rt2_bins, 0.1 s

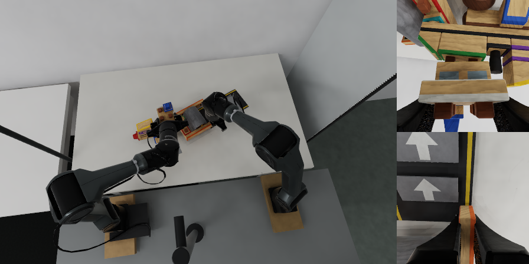R 338 -90 33, 2 2 -100, -89 -45 -3, 16. L 309 91 176, 79 9 -61, -18 98 -8, 63. Camera -46 -5 908, 37 -2 -93, -9 -100 -2

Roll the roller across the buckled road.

0 128 128 128 128 128 128 255 131 126 129 128 128 128 196
